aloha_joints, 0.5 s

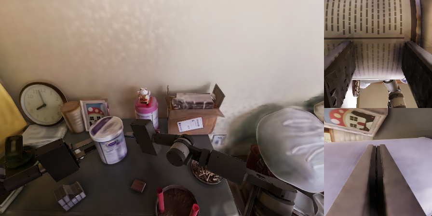R joints 155 -110 14 42 63 -17 -96, 627 160 102, 46 82 -34, -17 -29 -94, 0. L joints -19 36 84 -95 105 72 79, 550 299 119, 64 -77 2, -1 1 100, 37. Torso joints 171. Base. Camera 145 0 583, 83 0 -56, 0 -100 0
[-0.340, 0.623, 1.467, -1.666, 1.829, 1.251, 1.374, 0.43, 2.710, -1.916, 0.249, 0.727, 1.105, -0.291, -1.669, 0.00, 0.171, 0.000, 0.000, 0.000]

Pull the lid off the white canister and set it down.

[-0.333, 0.634, 1.459, -1.660, 1.819, 1.251, 1.374, 0.42, 2.719, -1.914, 0.211, 0.727, 1.110, -0.272, -1.632, 0.00, 0.171, 0.000, 0.000, -0.001]
